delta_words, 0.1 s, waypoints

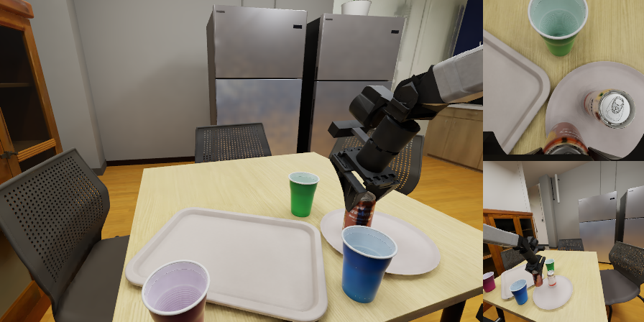R 258 256 454, -17 88 45, 94 0 35, 53. Camera 385, 0 32 95, 100 0 0

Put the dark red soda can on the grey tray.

R left 29 up 11 away 6 ccw 2 close 41
